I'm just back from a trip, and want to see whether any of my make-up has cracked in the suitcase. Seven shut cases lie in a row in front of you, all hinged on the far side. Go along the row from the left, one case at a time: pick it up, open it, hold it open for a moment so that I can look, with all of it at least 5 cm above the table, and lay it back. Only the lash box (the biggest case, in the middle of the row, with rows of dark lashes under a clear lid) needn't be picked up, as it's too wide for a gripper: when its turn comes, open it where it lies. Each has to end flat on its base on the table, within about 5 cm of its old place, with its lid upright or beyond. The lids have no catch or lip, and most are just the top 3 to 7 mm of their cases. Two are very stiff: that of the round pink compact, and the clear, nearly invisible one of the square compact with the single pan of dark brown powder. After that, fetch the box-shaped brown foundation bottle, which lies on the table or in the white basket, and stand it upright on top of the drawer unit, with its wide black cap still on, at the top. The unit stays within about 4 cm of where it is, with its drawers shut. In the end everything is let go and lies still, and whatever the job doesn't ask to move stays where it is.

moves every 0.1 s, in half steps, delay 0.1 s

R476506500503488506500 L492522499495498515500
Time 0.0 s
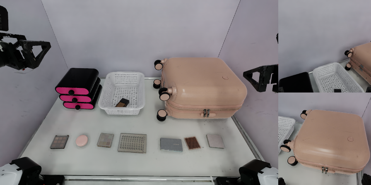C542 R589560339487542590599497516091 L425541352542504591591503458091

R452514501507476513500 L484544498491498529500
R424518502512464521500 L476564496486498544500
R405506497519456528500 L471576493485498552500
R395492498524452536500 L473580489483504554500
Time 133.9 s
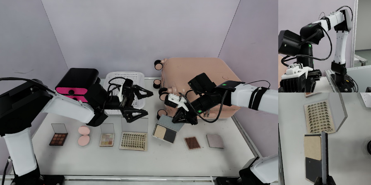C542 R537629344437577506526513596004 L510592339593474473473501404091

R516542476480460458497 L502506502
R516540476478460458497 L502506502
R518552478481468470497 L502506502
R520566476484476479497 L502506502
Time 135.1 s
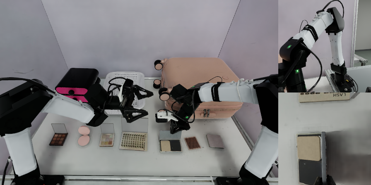C542 R539653345465593486506518598004 L510592340593474473473501404091

R508520483490498501497
R510518483490498501497
R510512481490498501525
R510510481488498501525
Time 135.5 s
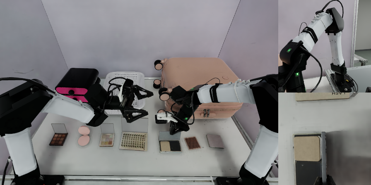C542 R539655346465593486506517598004 L510593340593474474473501404091

R510508481488498499521
R510508479488498499500
R510508479488498499500
R510506479488498499500
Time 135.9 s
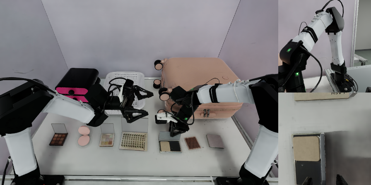C542 R539656346465593486506517598028 L510593340593475474473500404091

R508500479490498501529
R504496481490498501529
R501484488494498503518
R497472494
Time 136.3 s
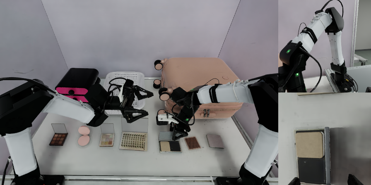C542 R540657344466592483505520598056 L510593340593475474473500404091

R498454498
R496434504
R513420511509494507500
R531412511517488510500
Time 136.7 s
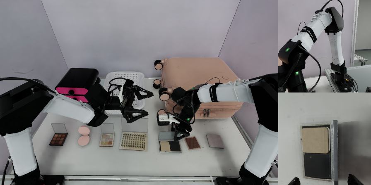C542 R542655343468592480505523597056 L510593340593475474473500404091

R560432502521486510512
R576454494523484508512
R571480487520484504508
R571506483518484500511
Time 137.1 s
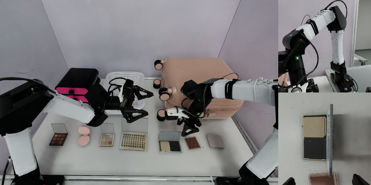C542 R549647345464592486501515599067 L510593340593475474473500404091

R563516490520484498511
R556518496520484498507
R547514505522486500511 L500500500500500500460
R536510515524488500511 L498504500500500500460
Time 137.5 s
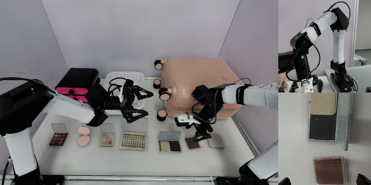C542 R561650340465593487495512599080 L510593340593475474473500404084

R529510513522490500507 L498506500500500500465
R523506512520492498500 L498506500500500500489
R518502514518494498500 L498506498500500500493
R515500513516494498500 L498504498
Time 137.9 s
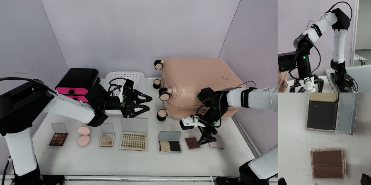C542 R565653340465593490492508599088 L510594340593475474473500404042

R515500513514496499500 L498502498
R517502512514496499500 L498502498
R517502510514496499500 L498502498
R515500511514496499500 L498502498
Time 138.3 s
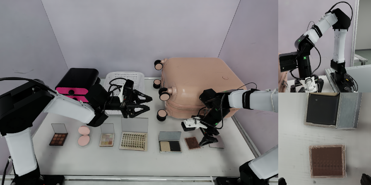C542 R567655340465593492490505599088 L510594340593475474473500404042

R509496511512498499500 L498502498
R505492512512498499500
R503492512510500499500 L498502498
R503492510510500497500 L498504498
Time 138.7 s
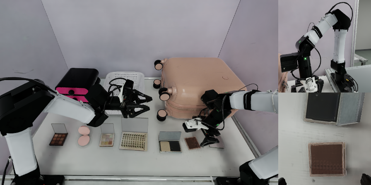C542 R569655340465594493489503599088 L510594340593475474473500404042

R503492510508500497500 L498504498
R503492508508500497500 L498504498
R503496506 L498504500
R500498504
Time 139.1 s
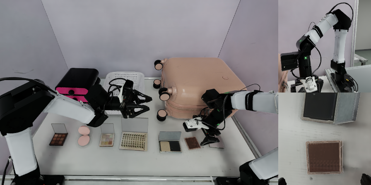C542 R569655341466594496488500599088 L510594340593474474473501404042

hold
hold
hold
R502518500
